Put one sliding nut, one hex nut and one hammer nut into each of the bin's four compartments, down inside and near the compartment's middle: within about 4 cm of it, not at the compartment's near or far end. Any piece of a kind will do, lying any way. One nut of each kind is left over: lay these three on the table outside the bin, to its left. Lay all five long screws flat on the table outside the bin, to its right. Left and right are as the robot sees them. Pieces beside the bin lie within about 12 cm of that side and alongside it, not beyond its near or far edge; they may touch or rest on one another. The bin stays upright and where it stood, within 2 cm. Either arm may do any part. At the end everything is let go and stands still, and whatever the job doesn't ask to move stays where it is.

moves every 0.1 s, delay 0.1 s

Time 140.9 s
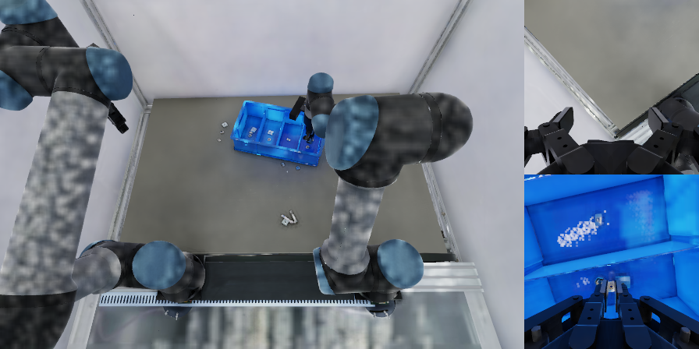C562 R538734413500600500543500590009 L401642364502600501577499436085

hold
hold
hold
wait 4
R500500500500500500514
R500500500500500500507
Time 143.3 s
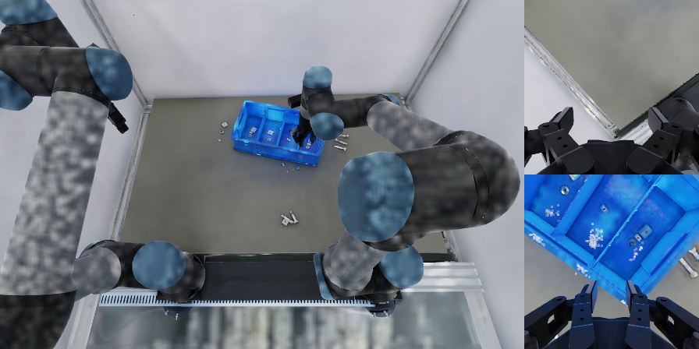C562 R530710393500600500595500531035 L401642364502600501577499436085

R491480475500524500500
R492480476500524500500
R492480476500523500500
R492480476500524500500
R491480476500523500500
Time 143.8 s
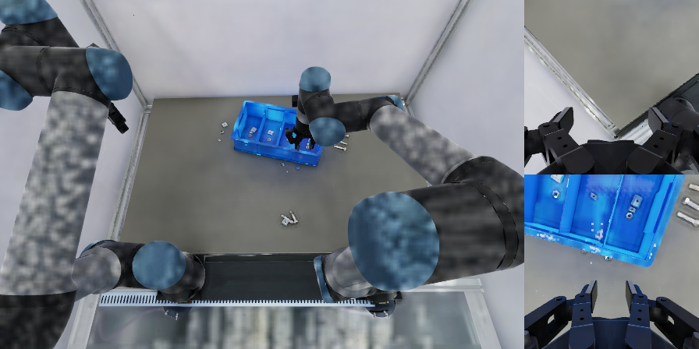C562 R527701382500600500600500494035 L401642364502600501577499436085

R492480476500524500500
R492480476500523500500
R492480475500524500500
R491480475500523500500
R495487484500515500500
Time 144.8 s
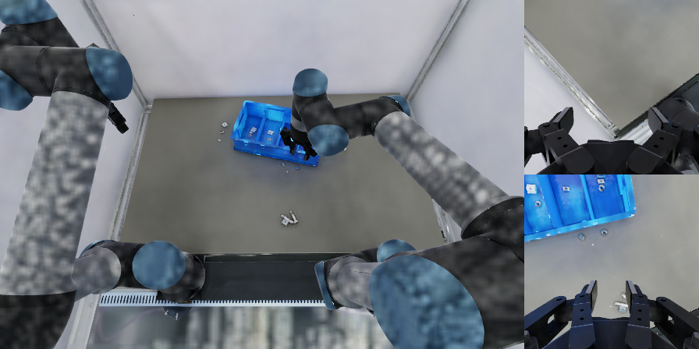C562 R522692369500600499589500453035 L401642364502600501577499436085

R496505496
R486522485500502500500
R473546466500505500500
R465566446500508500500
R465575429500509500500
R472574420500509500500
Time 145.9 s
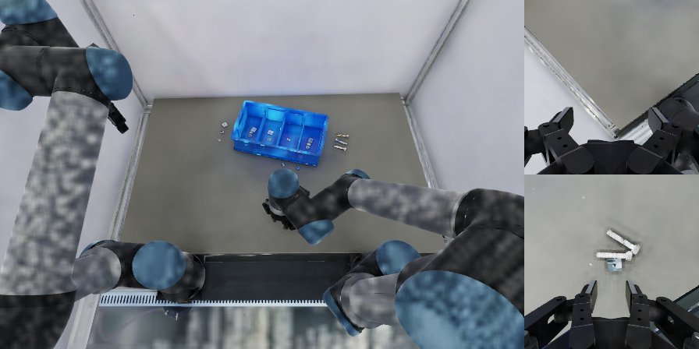C562 R507732327500600500580500439035 L401642364502600501577499436085

hold
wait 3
R503503503500498499500
R505505506500497499500
R507507509500496500500
R508508510500496500500
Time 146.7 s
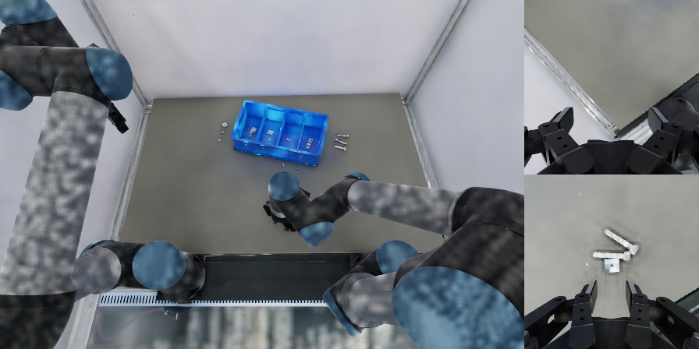C562 R508733327500600500581500441035 L401642364502600501577499436085

R506512507
R503515503
R501513500
R502510500
R502505500
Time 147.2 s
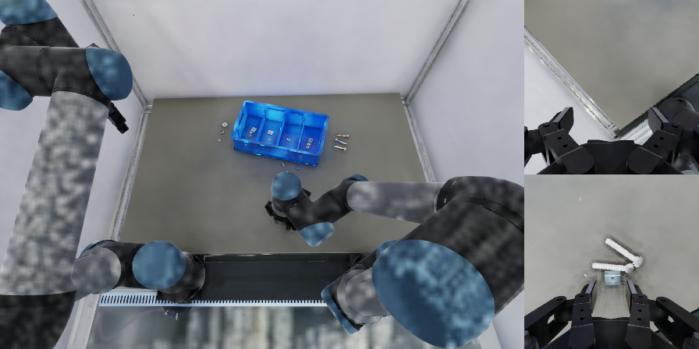C562 R509738329500600500583500444035 L401642364502600501577499436085

R501504500
R501501501
hold
R501500501500500500465
R501499501500500500465
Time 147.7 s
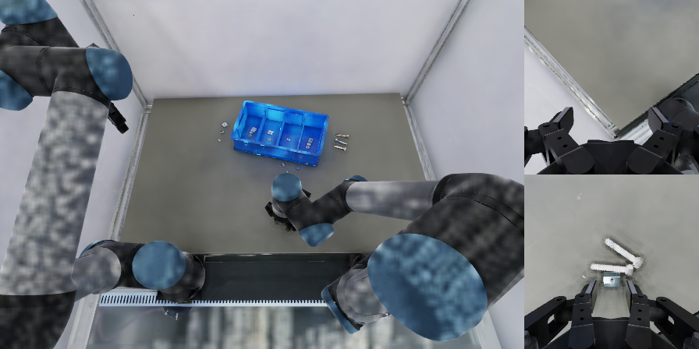C562 R509739329500600500583500444034 L401642364502600501577499436085

R501499501500500500467
R501500501500501500481
R500481501500501500481
R500462500500501500481
R501447512500508500490
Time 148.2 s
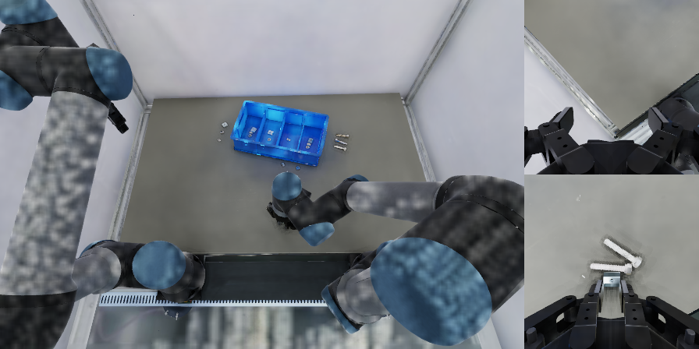C562 R509736329500600500582499443019 L401642364502600501577499436085

R502449523500517500490
R504455542500523501490
R505460551501524501490
R506464558501523500490
R506464558500524500490
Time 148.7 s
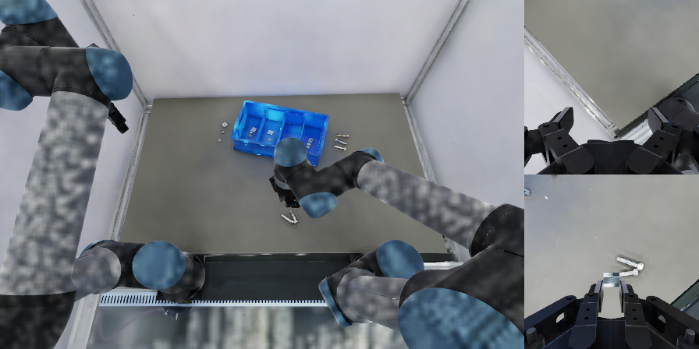C562 R511714346500600500562500421019 L401642364502600501577499436085

R506465558500524500490
R507465558500524500490
R506465557500524500490
R507465558500524500490
R504477537500515500490
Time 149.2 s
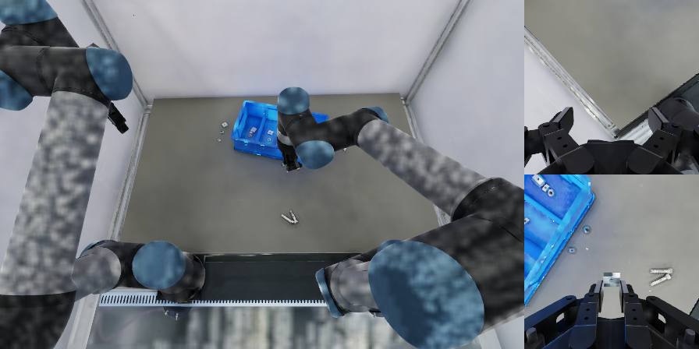C562 R514700369500600500533500405019 L401642364502600501577499436085

R502490517500506500490
hold
hold
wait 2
R500503507500502500490
R499514526500506500490
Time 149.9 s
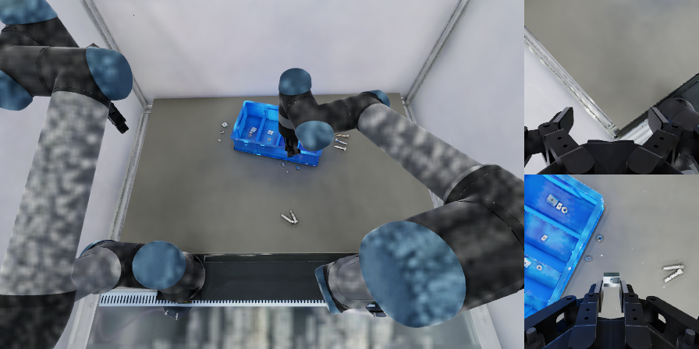C562 R514696376500600500524500403019 L401642364502600501577499436085

R500530552500512500490
R502547574500517500490
R506561585500520500490
R509571585500521500490
R513574576500520500490
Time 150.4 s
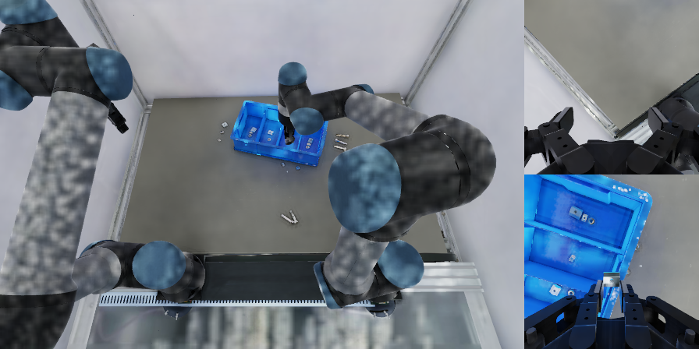C562 R515714402500600500502500400020 L401642364502600501577499436085

R513566559500516500490
R510546538500511500490
R505521517500505500490
R502505505
hold
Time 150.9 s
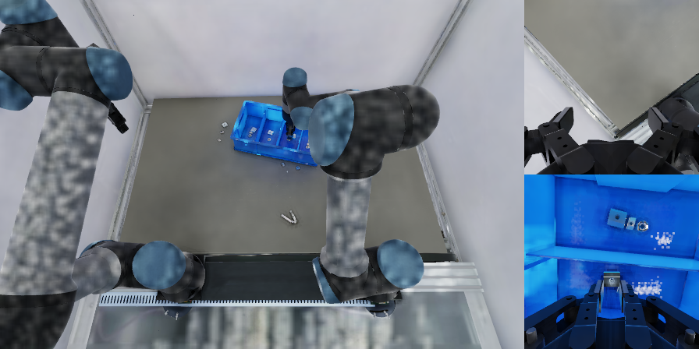C562 R519736422500600499484499401020 L401642364502600501577499436085

hold
hold
R500499501500500500514
R500499501500500500508
R500489501500500500508
R500479500
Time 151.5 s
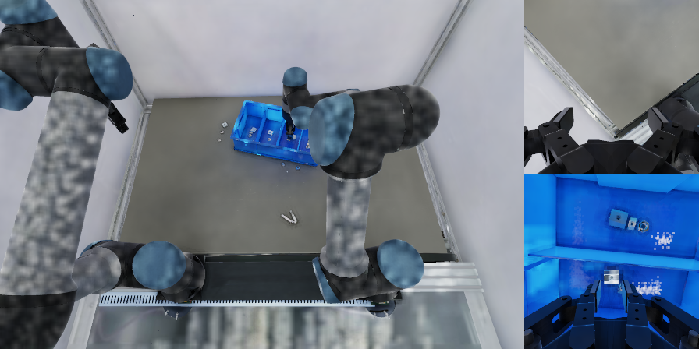C562 R519736422500600499484499401027 L401642364502600501577499436085

R499464494501508500488
R498458487501517500489
R496457475501524500491
R493460467500523500500
R491463461500523500500
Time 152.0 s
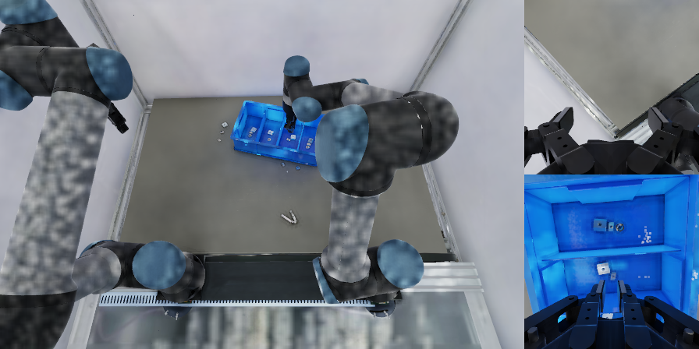C562 R519719415500600500460500408016 L401642364502600501577499436085

R491462461500523500500
R493476473500515500500
R496489486499505500500
R497500496
R497500497
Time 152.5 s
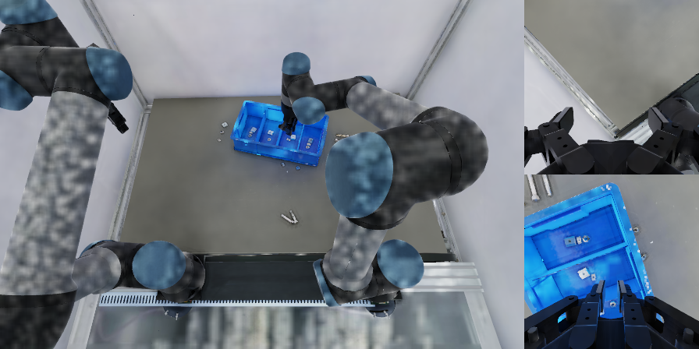C562 R517709406500600500443500418016 L401642364502600501577499436085

R497501498
R497500498
R498501498
R499501498
hold
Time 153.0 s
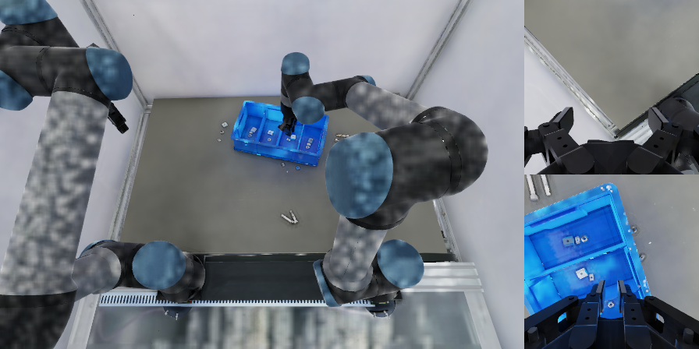C562 R517709406500600499443500418016 L401642364502600501577499436085

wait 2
R496503491
R486512468500501500500
R475523436501503500500
R469533406501504500500
R472538388501504500500
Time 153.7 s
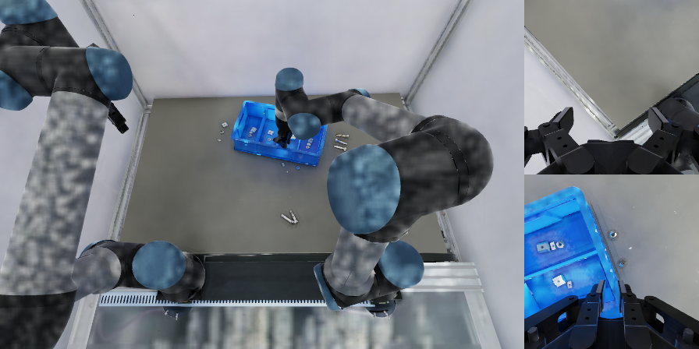C562 R511715391500600499442500419016 L401642364502600501577499436085

R482540381500503500500
R493536387500503500500
R502529406500503500500
R504518439
R503508473
